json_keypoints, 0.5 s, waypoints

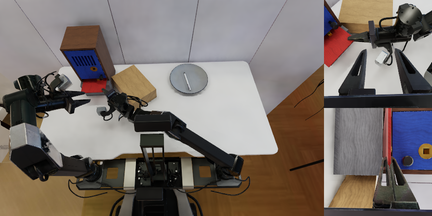R 371 275 104, 69 72 -3, 4 0 100, 4. L 238 291 251, 54 -62 -57, -75 -66 0, 45. Camera -158 -27 858, 49 0 -87, -1 -100 -1
{"right": {"points": [288.1, 188.2, 108.0, 370.5, 274.8, 92.4, 371.5, 274.9, 116.2]}, "left": {"points": [172.7, 365.4, 319.5, 213.3, 270.0, 250.9, 262.0, 313.0, 250.6]}}

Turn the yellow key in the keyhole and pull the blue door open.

{"right": {"points": [308.9, 189.3, 107.4, 391.0, 276.3, 93.5, 391.9, 276.3, 113.5]}, "left": {"points": [172.7, 365.5, 319.5, 212.8, 269.6, 250.9, 262.4, 313.4, 250.6]}}
